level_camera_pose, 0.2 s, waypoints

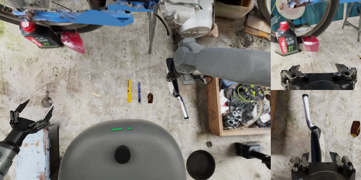R 264 785 109, 16 98 -13, -98 14 -15, 57. L -328 654 -10, 23 59 77, 96 -2 -28, 97. Camera 894, 7 99 7, 100 -7 0
R566696277516598487402514485057 L418663247523559577596498472097

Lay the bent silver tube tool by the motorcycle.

R567701276516598487402514485078
